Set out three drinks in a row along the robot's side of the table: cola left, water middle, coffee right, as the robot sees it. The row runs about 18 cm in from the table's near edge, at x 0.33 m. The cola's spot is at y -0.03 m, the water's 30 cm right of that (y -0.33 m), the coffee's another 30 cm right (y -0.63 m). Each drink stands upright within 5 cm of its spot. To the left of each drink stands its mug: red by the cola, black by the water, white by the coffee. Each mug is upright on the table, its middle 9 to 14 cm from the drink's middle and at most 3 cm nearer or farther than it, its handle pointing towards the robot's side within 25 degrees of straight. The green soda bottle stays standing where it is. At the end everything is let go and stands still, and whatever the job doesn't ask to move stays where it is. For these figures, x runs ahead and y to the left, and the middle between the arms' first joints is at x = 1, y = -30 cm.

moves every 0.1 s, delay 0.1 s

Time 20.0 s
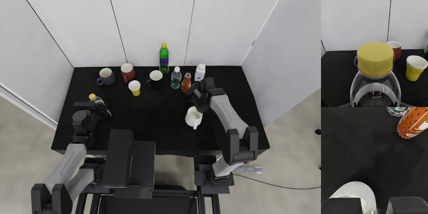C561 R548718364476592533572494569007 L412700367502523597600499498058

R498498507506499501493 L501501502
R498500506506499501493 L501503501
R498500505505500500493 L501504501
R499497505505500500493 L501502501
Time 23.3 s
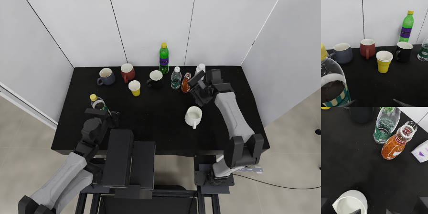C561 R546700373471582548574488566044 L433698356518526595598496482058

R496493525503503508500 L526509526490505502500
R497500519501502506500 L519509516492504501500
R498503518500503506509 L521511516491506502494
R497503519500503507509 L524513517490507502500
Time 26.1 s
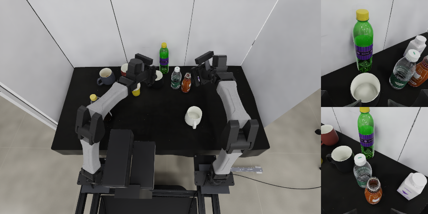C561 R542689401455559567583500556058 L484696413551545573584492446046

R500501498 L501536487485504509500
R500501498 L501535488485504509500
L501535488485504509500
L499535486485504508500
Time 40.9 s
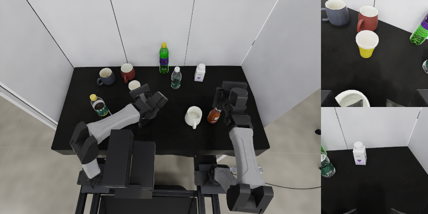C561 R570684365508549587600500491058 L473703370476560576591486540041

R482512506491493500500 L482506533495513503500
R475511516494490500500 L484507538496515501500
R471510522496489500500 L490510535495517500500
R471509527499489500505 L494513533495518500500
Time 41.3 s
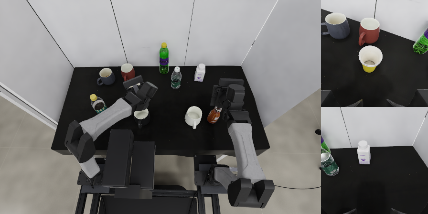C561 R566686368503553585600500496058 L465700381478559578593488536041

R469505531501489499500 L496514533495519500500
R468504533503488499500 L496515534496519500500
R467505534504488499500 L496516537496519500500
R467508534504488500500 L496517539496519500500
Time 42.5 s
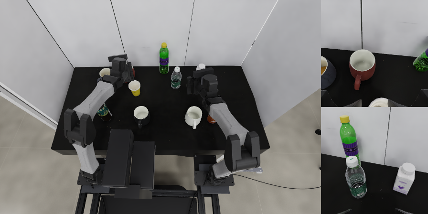C561 R537697398474537589596500528073 L446698417505556582599488502046

R477527508500491500500 L505527522496516498500
R479523506499492499500 L505528517495514498500
R480522505498492499500 L505529514495513498500
R482522503497493499500 L504530513495511498500
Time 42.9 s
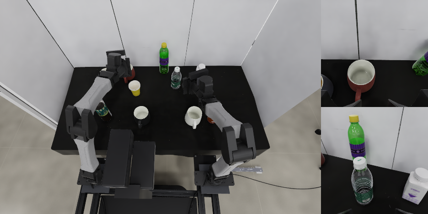C561 R532701401468533589594500533073 L444697424513555583599487493046

R484521502497493499500 L504531510494510498500
R486519501497494499500 L504531509494509498500
R486518501497494498500 L504531509494509498500
R485519500496494498500 L504532508493508499500
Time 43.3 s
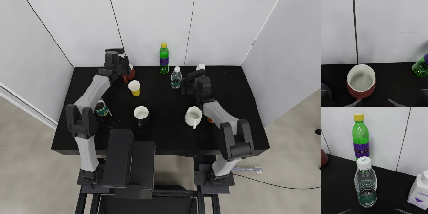C561 R530702403465532588593500536073 L443697427517554583598486489046

R485520500496494498500 L503532508493508499500
R488518499496495498500 L504533504493507499500
R490514499496496498500 L504535500492507499500
R492512498496497498500 L505536498491506499500
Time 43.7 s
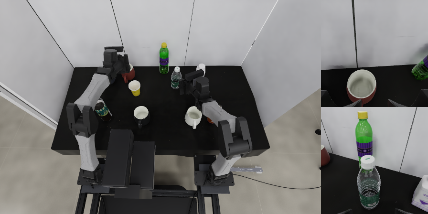C561 R528704404464531588592500538073 L443696429519552583598485487046

R492513497495497498500 L505536498491506499500
R493513497495497498500 L505536498491505500500
R493513497495497498500 L504536498492505500500
R494513497495497499500 L503533497492504500500
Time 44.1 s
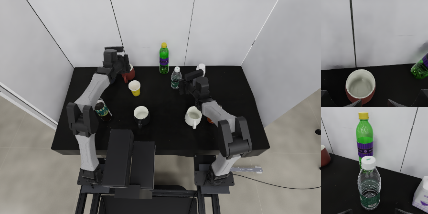C561 R528705404463531587592499539073 L443698430521553582598485485046

R496511497496498499500 L502524497494503500500
R498508497496499499500 L501512497497502500500
R500504498 L501503498
hold
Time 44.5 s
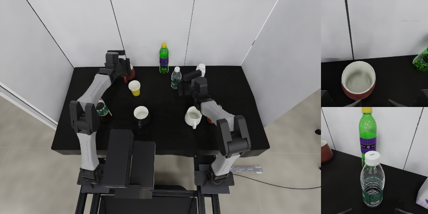C561 R526707403461535585591500541073 L444706429524559577597484483046

hold
L500497500
L500495501
L500494502
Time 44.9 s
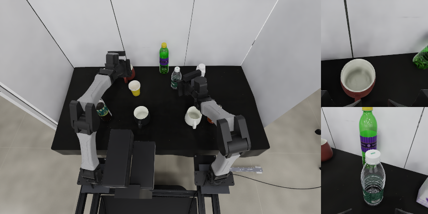C561 R526708403461536585591500541073 L444707428524560577597484483046

L500493502
L500493502
L500493502
L500494501
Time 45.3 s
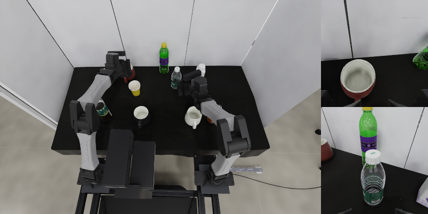C561 R526708403461536585591500541073 L444707429524559577597484483046

L500495500
L500495500
R495503510 L505489512503499499500
R490506519 L510483523505499498500
R485511531 L512484535506499498500
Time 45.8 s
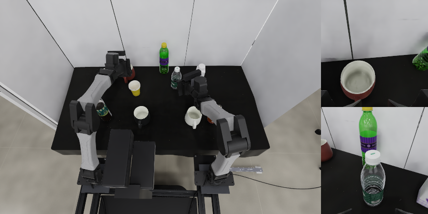C561 R526708405461536585591500541073 L444705430524557578597484482046

R482514536 L511497540504499498500
R487511528 L506519526
R490508524 L503544515492499501500
R492507523501502501500 L503557507489499501500
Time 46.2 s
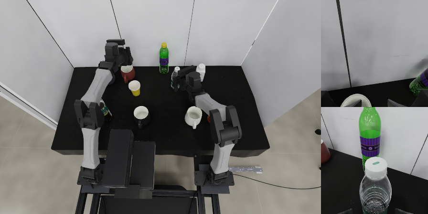C561 R520713415460536584590500543073 L447695443525545586597484480046

R491506524502503501500 L503559506489499501500
R492508521 L504556506489499502500
R494508515 L503546505490499502500
R495505513 L503538503491499501500
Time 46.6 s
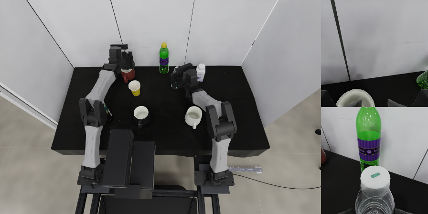C561 R517715421460536584590500543073 L447708445525552582597484481046

R497502511 L501531501492499501500
R497502509 L501529499492499501500
R498502505 L501527498492499501500
R498503503 L501526497493499501500
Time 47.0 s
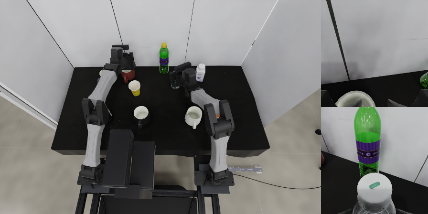C561 R516715424460535585590499543073 L447709447524553581597484482046

R499503502 L500526496493499501500
R500504502 L500526496493499501500
R500503502 L500525496493499501500
R500504501 L501525496493499501500
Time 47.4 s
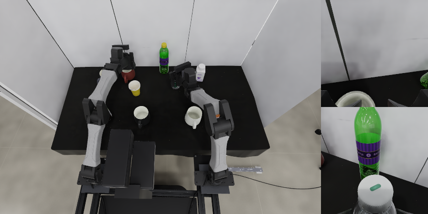C561 R516715424460535585591499542073 L447710447524554581597484482046

R500503501499501501460 L500523497494499501460
R499501501500501501460 L501516497496499500460
R500500501500500500460 L501506498498499500469
R500500501500500500460 L501499500500499500490
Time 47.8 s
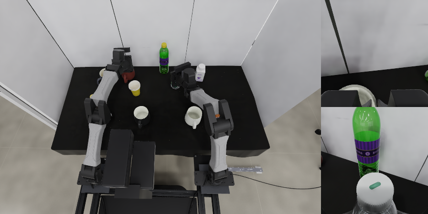C561 R516716424461535585591500542058 L447716446523558578597483483009

R500500501500500500460 L500498500500500500493
R500500500500500500460 L500498500500500500493
L501498500500500500493
R500493500 L500490501502500500493
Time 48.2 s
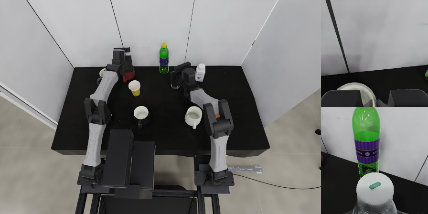C561 R516716424461535585591500541058 L447717446523559578597483484008

R500487500 L501482501
R500479499 L498477494503501500493
R500471499 L496471488504501499493
R498470496 L494471485504501499493
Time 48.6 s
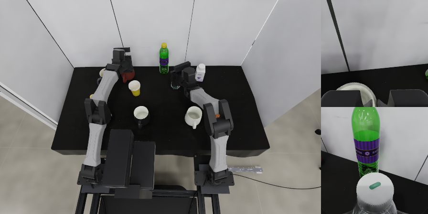C561 R516716424462538584591501541058 L447717444522560577597483485008

R497470494503499501490 L493469484504501499493
R497470493505499501490 L495468489506501499493
R496469492505498501490 L496467492507501499493
R497469491505498501490 L496466494508501499493
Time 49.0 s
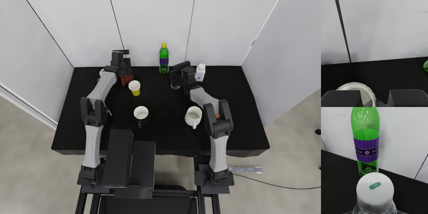C561 R516716424462539584591501541058 L446717438522563575597483485008

R497468490505498502490 L497465496508501498493
R497468490505498502490 L497464496508502498493
R496467490506498502490 L496464496508501498493
R496467492506498502490 L497463498509501498493
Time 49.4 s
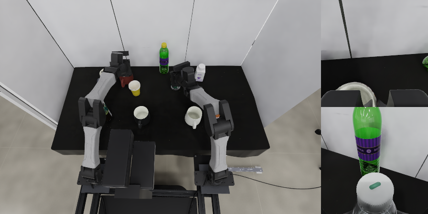C561 R516716422462541583591501541058 L445717435522564574598483486008

R497467493506498502490 L497463501509501499493
R498467495507498502490 L497463504510501498493
R498467496507498502490 L498463505510501498493
R498467496507498502490 L498463505510501498493
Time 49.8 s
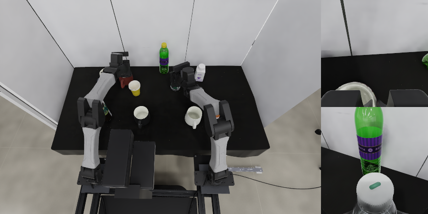C561 R515716422462541583591501541058 L445717434522565573598483486007

R498467496507498502490 L498463505510501498493
R498468497507499502490 L498464506510501498493
R497470501507499502490 L499465508510501498493
R497476502506499502490 L500470509509501499493
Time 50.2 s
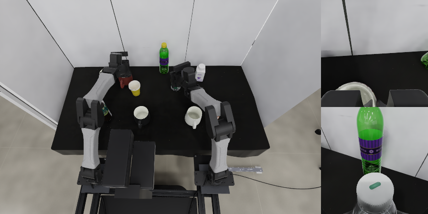C561 R515711420461539584591501542058 L444713433522563575597483485007

R497487503504499501490 L501480508507501499493
R498496504 L502492505504501500493
R499499504 L502501502
R499499503 L501504500
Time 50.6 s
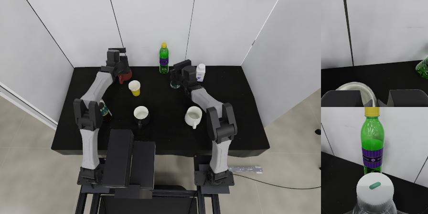C561 R515708420460537584591501542058 L444707435523557579597484483007

R500500503 L501505500
R500500503 L501505499
R500501502 L501505499
R500502502 L501504499
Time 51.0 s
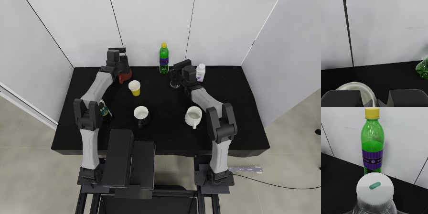C561 R515707420460536585591501543058 L444706436523557579597484483007

R500503502 L501505499
R500503501 L500505499
R500502501 L500504499
R500503501 L500504500
R496500492500499500490 L495500486498499500493
R492498483500498500490 L489496473
R492497480 L488493471
R491495471499497500490 L483479471500498500493
